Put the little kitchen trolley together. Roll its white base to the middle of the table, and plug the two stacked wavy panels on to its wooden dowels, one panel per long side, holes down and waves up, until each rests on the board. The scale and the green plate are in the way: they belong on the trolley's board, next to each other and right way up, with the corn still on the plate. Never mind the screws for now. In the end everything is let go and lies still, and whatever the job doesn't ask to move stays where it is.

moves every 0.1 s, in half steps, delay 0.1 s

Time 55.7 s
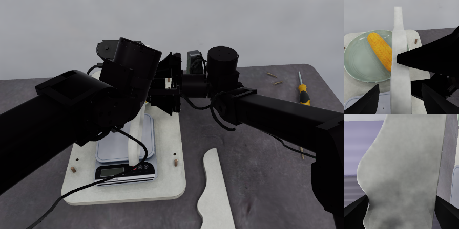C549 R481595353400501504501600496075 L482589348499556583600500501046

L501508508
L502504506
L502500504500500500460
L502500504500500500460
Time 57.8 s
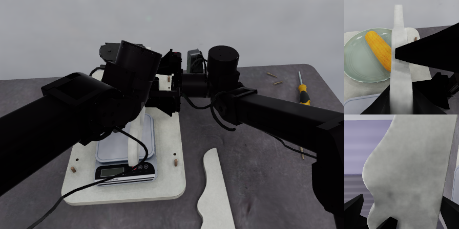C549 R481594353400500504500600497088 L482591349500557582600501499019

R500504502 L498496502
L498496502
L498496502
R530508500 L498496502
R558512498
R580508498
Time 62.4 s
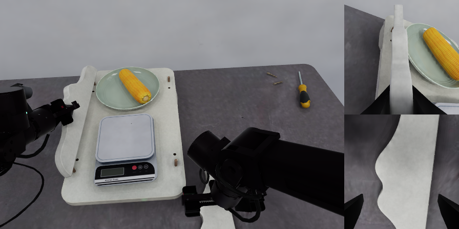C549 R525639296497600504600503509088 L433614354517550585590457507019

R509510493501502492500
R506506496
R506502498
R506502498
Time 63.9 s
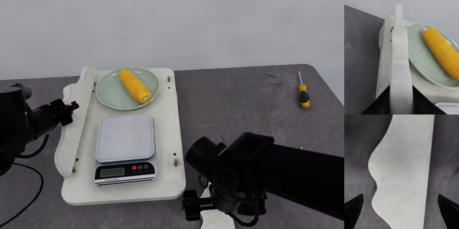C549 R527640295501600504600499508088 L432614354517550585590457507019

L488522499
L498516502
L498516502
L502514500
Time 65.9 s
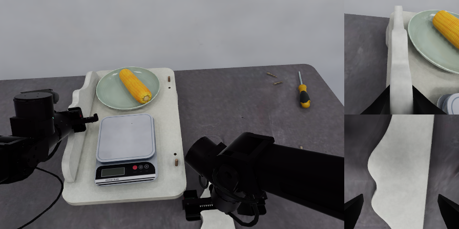C549 R527640295501600504600499508088 L436618354500553585599488507019

L510504499498500522490
L506506498497500512490
L502506500
L502506500
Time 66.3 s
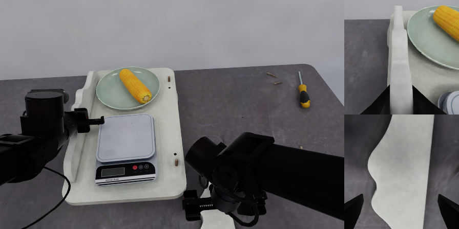C549 R527640295501600504600499508088 L438618354495553584600499507019

L502506498
L502506498
L502504500
L502504500
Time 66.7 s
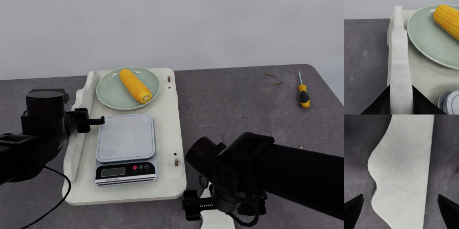C549 R527640295501600504600499508088 L438619354494554584600500507019

hold
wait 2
R498516502 L500502498
R498530502 L500504498
R498528504 L500504498
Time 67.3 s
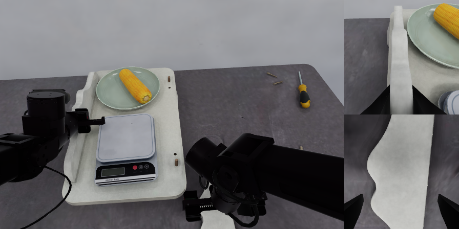C549 R527642295501600504600499508088 L438619354494554584600500507019

R496524504 L500506498502500498490
R496524504 L500508498
R498526502 L500508498
R498522502 L500506498
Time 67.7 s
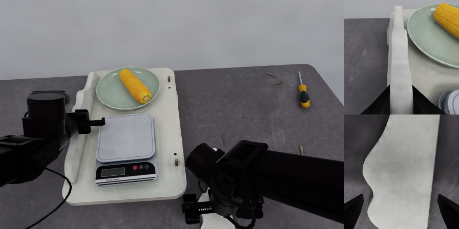C549 R527646295501600504600499507088 L438620354494553584600499507019

R498518504 L500506498
R498518504 L500506498
R498520502 L500506496
R498520502 L500506496
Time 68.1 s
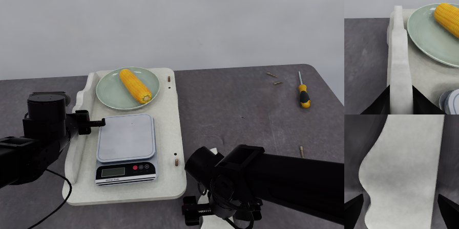C549 R527649295501600504600499507088 L438620354494553585600499507019

R498514502 L500506496
R498508502500500502460 L500506498502500500532
R498506502500500502460 L500506498500500500533
R498504500500500500460 L498506496500500500526
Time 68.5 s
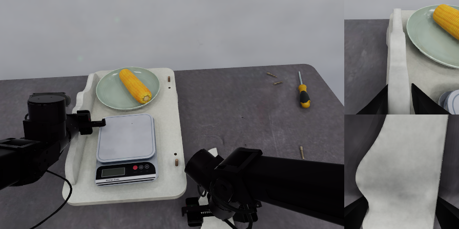C549 R527651295501600504600499507076 L438619354495551586600499507034

R498504500500500500460 L495514492494500500507
R498504500500500500460 L494514494
R498504500 L494510496
R498504500 L496506498
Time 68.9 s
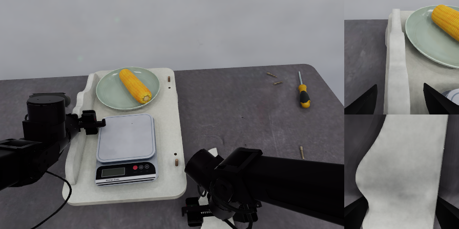C549 R527651295501600504600499507076 L438620353496552585600498506050

R498504500 L498506498
L498504498
hold
hold
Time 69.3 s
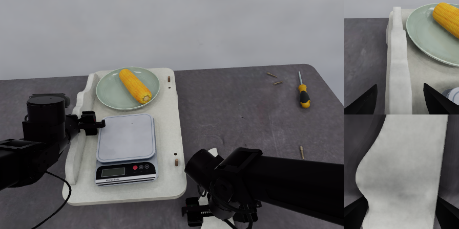C549 R527651295501600504600499507076 L438620353495552585600498506050

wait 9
R498488502 L500476494
R498472502 L501452488
R498446506499500510490 L503442490
R497422512499500518490 L505452492
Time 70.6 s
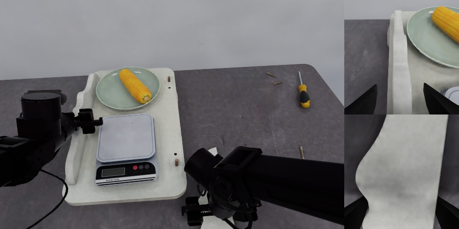C549 R527649295500600504600499507076 L438615352495553585600498507050

R495408516500500524490 L507464488
R497436510499498516490 L505476492
R492440522496498524490 L511466491
R489432543498500534490 L519456487
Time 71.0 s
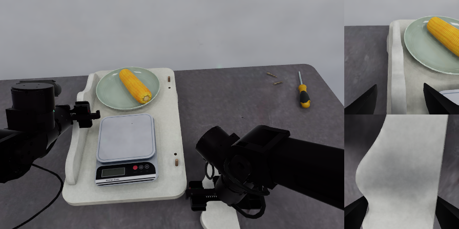C549 R526638298489599503599511506076 L439609350496553585600498506050

R484422559499502542490 L527448486
R482424557501498542490 L529454486502500502500
R481442537500496534490 L523472488
R481446537498496534490 L527470488
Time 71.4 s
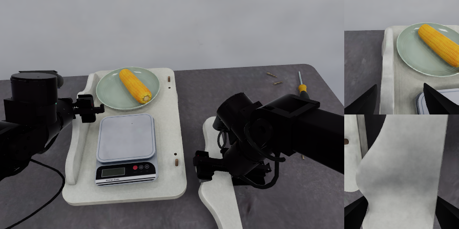C549 R524627309467595503595532504076 L444601347497552585600498505050

R479440543497498536490 L531464488500500502500
R481440543500498534490 L529468490
R481438543499498536490 L527468490
R479436543497496540490 L529468488498500502500
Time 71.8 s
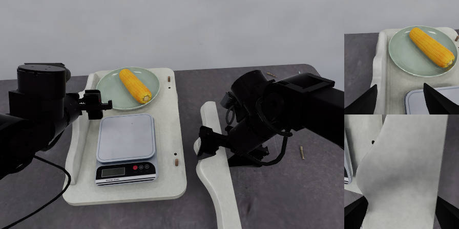C549 R522619318451587503587549503076 L449596345497553585600499504050

R481440539499498536490 L527468488
R477436538501498538490 L527468488
R473430542501496542490 L531466486
R475436538501496538490 L527470488500500500500
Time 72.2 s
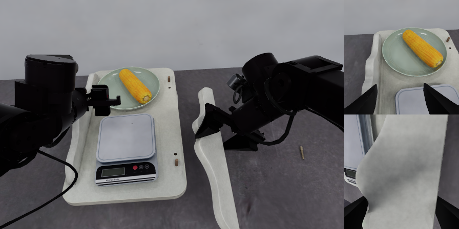C549 R520612327436577502577564501075 L455590343498553584600500503050

R467438538501496540490 L527470488
R455436541499496544490 L531466486500500502500
R460442531499498540490 L527468488
R456444531501498540490 L527472490
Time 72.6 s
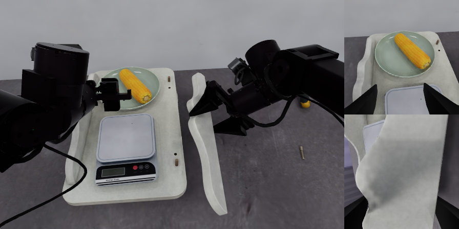C549 R515606335422563502563578499075 L461584341499553585600499502050

R443444534501498544490 L531472490500500502500
R448450530503496540490 L527474490
R440450526503496538490 L527478492
R432450525503496542490 L533478492
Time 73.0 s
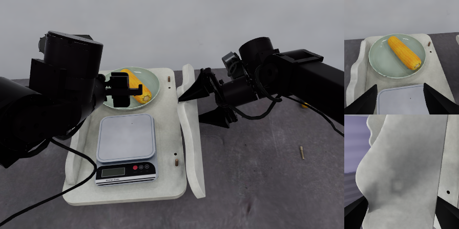C549 R508602342412547504547588497075 L467580339500554584600500501050

R434454523503496540490 L532478494
R432456521503494540490 L532480496
R436456523503494540490 L534484498
R438456520505494538490 L536486497
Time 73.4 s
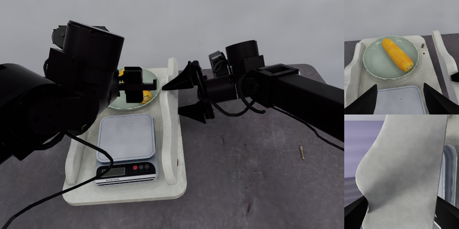C549 R496600347404529505529596496075 L473576338500553584600500501050

R461460507504494526490 L520490497
R469460506506494523490 L514492499500498502505
R471462506507494521490 L516492501500498502505
R469468506507494521490 L518492499
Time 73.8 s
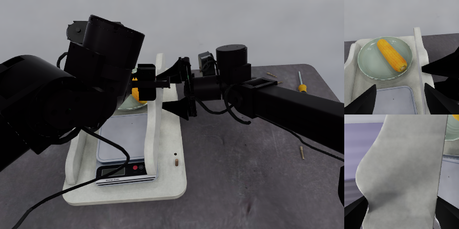C549 R488599351401516506515599494075 L478575338500554584600500501053

R474466504507494517490 L514494499
R480462505509494515490 L510492501
R484464503509496515490 L510494501
R484468501509496513490 L508494499
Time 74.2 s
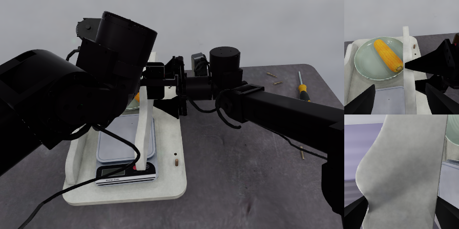C549 R484598353401509505508599494075 L481574338500554584600500500055

R484470501507496513490 L508494499
R484470501507496513490 L508494501
R488470501509498511490 L506496500
R494470500510498507490 L502496500
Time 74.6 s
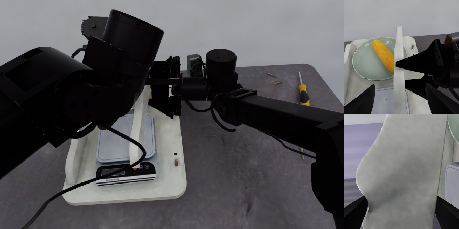C549 R481598354400504505503600493075 L483574338500554584600500500055

R498472498510498505490 L500496500
R500474498510498505490 L500496500
R500474498510498505490 L500496500
R500474498508498505490 L500496500
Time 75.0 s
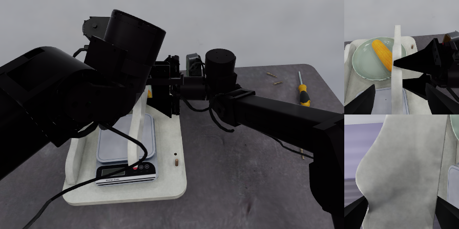C549 R481597354400503505502600494075 L483574338499554584600500500055

R500478498506498502490
R500486498
R500492496
R500494498
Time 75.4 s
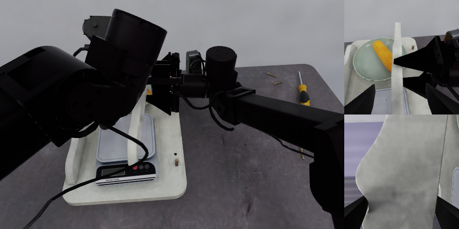C549 R480595354400501504501600496075 L483573338499554584600501501055

R500496498
R500496498
R500496498
hold
hold
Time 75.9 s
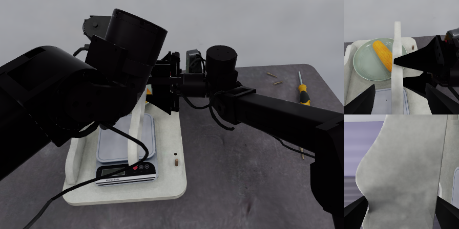C549 R481594354400501504501600497075 L483573338499554584600501501055

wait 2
L497526516498502500500
L494548528
L494554532
L500544530498504498496
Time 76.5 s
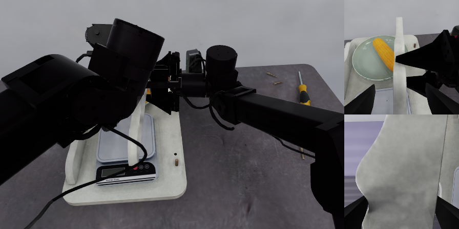C549 R481594354400501504501600497075 L482579341498555583600501502055

L504532528
L502528526
L503518514
L501512512500502500494
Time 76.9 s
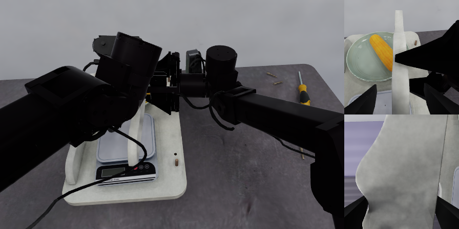C549 R480594353400501504501600497075 L482585346499556583600500501051

L501512512500502500494
L501516514
L501514514
L501514512
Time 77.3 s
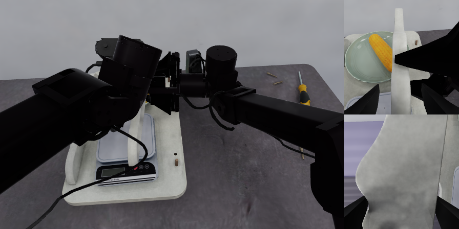C549 R480594353400501504501600497075 L482587347499556583600500501046

L501516512
L501510508
L502506504
L500502502502502500460
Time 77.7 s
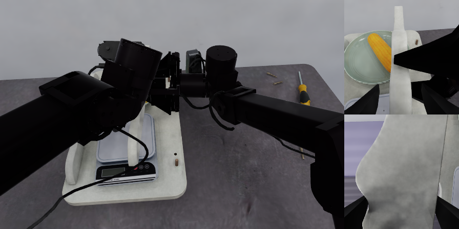C549 R480594353400501504501600497075 L482589349499556583600500501046

L500502502502502500460
L500500502500502500469
L502498502500502498483
L502498502500502498483
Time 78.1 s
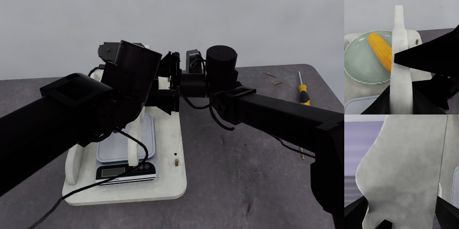C549 R481594354400501504501600497075 L482590349499556583600501501018

L500498502500500500483
R500504500500498500514
R500506500502498500513
R500506500502498500512
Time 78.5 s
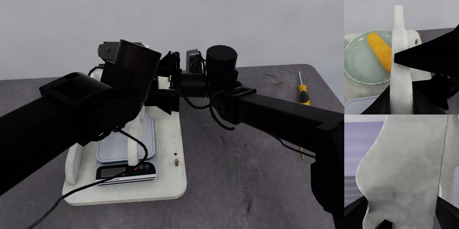C549 R481594353400501504501600497081 L482590349500556583600501500018

R500508502 L500494502
R500510502 L500494502
R500510502 L500494502
R500510502 L500494502
R500510502 L500496500
R500510502 L500496500
R500508502 L500496500
R500508502
R500506502 L500496500
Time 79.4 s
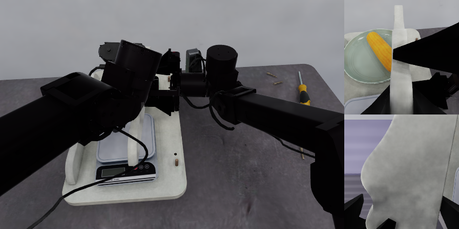C549 R481594353400501503501600498087 L482591349500557582600501500018

R500504502 L500496502
hold
hold
hold
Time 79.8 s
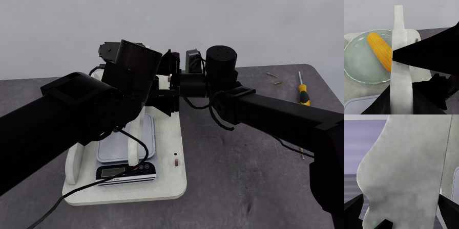C549 R480594353400501503501600498087 L482590349499556583600501500018

hold
R530504500
R560510498
R582506498
R562498497 L496496502
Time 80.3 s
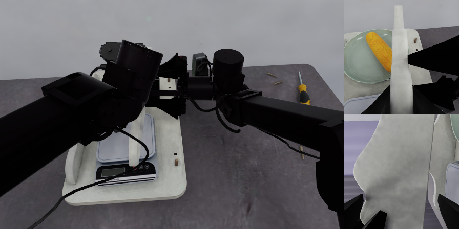C549 R487597354400502504502600496088 L482591349500556583600501500018

R555494492
R561496488
R575498489
R560496496
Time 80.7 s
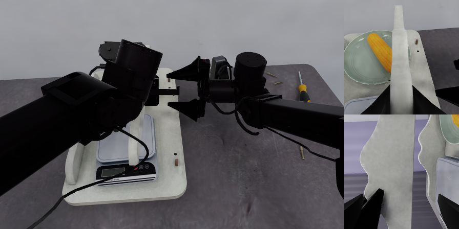C549 R499599353400501504501600496088 L482590349499556583600501501018

R555496488504504500500
R560498478504506498500
R555496482504506498500
R550496478504516496500 L509512509501500486490
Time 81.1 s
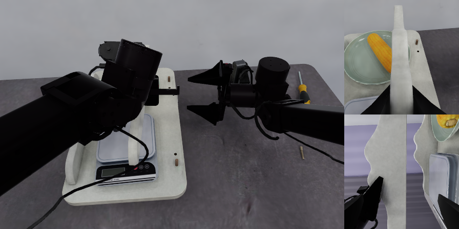C549 R511600352400502508502600496088 L482590349499556583600501501018

R537500463503524492500 L519524519502496472490
R527498456505536488500 L528532526503496464490
R523496458507542486500 L532536526503496462490
R517498457505544486500 L534536527501496462490
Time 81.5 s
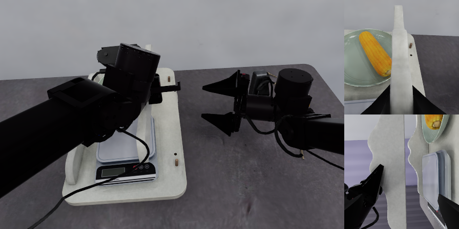C549 R518601344403508524507600495088 L484593353505554584599485503018

R517500457505544486500 L532532526503496462490
R519500457505544486500 L528538524502496466490
R521500457505546486500 L524546522502496468490
R521498459503544486500 L517562513501498480490
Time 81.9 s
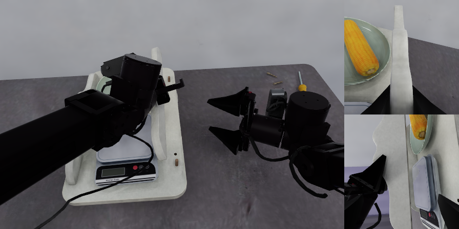C549 R521602335414516549515599494088 L489599357513551585593464507018

R521500463503540488500 L512568505501500490490
R518500475503532492500 L508554503
R516502473503530492500 L508526503
R516498471501530492500 L508506503
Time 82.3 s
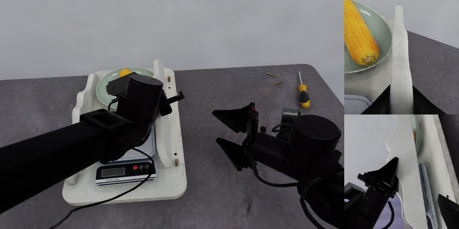C549 R523603328428521567521597492088 L490610358515550585591459508018

R516498471501530492500 L506502500
R515498485500520496500 L504506498
R513500487500518498500 L504506498
R511498485500516498500 L502506498
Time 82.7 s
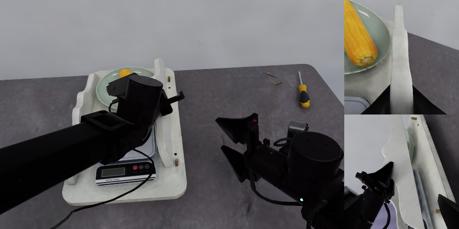C549 R525603324440524576525596489088 L491610358516549586590458508018

R511496483500516498500
R513498485500516498500
R511498485500516498500
R511498485502516496500
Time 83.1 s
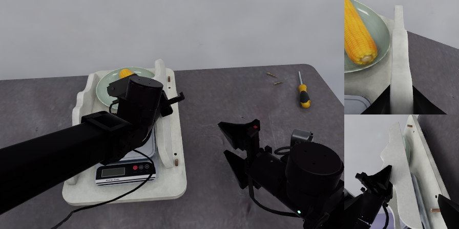C549 R526604321447526581527596487088 L491610358516549585590458507018

R511498489502512498500
R508498495500508500500
R506496496
R504494496
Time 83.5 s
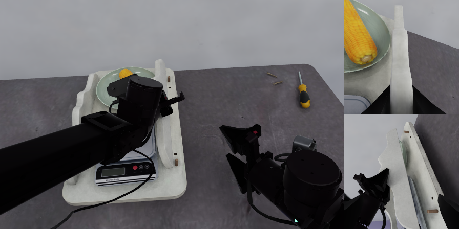C549 R527604319452527584528595486088 L491610358516549585590458507018

R504492498
R504492498
R502496498
hold
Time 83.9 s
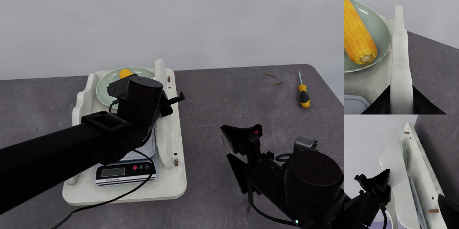C549 R527603319452526584528595486088 L491610358516549585590458507018

hold
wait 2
L510514497498500498490
L519528493
L519532493
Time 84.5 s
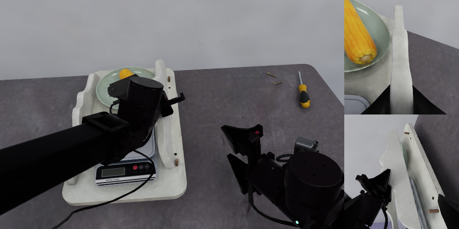C549 R527603319453526584527595486088 L492612358517549585590458507018

L510524497498498498490
L502512502
L500510502
L502508502
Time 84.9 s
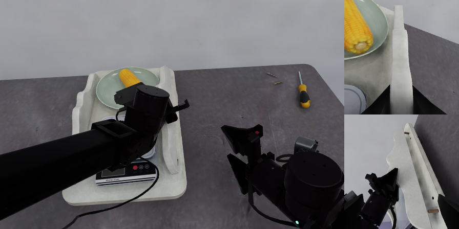C549 R527603319453526584527595486088 L494616357517550585590457507018

L504506500
L506506500
L508506499
L510508499
